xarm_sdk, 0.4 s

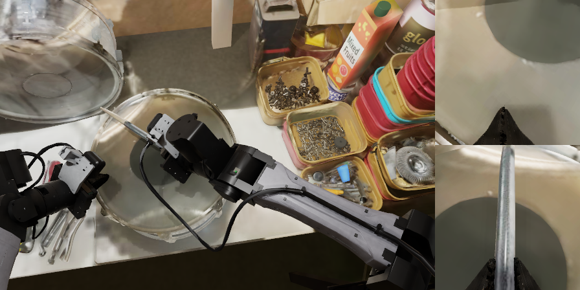R 387 135 178, 51 57 -65, 76 -65 3, 15. L 344 283 154, 43 -53 -73, -77 -64 1, 0. Camera 149 53 750, 37 -5 -93, -14 -99 0
right.set_servo_cartesian([387.2, 134.6, 178.1, 177.7, -49.5, 51.3])
right.set_gripper_position(137)
left.set_servo_cartesian([344.2, 283.3, 154.1, 179.0, -43.1, -49.3])
left.set_gripper_position(0)

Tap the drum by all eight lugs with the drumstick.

right.set_servo_cartesian([384.7, 138.6, 156.6, 179.8, -49.8, 50.8])
right.set_gripper_position(0)
left.set_servo_cartesian([347.3, 281.3, 165.9, 179.4, -44.6, -50.2])
